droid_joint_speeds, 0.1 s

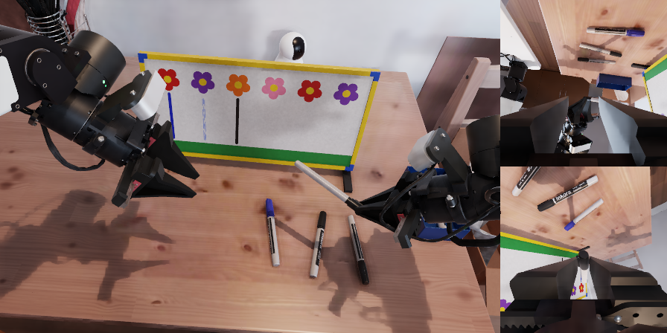R joints 1 81 53 -39 -43 -39, 296 -174 161, 28 71 -65, -81 54 24, 14. L joints -19 92 80 -61 46 60, 284 77 215, -5 -75 -66, 99 4 -13, 33. Camera 2 -11 586, 65 1 -76, 5 -100 3

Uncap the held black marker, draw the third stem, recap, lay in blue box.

[-0.15, -0.03, 0.07, -0.05, 0.48, 0.43, 1.00, -0.02, 0.02, 0.02, 0.00, -0.01, 0.01, 0.61]
